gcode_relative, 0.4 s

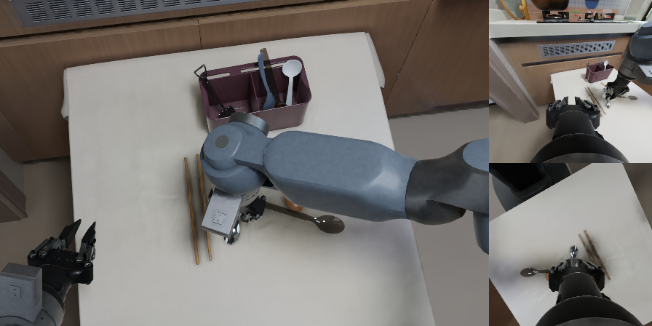R 420 28 30, 1 0 -100, 46 89 0, 20. L 397 264 176, 73 -23 -65, -30 -95 0, 22. Camera 106 60 1154, 34 -5 -94, -14 -99 0

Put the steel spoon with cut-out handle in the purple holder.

T1 G91 G1 X0.7 Y0.8 Z-10.9 A0.0 B0.0 C0.0 S20.5
T2 G91 G1 X0.0 Y0.0 Z0.0 A0.0 B0.0 C0.0 S21.6
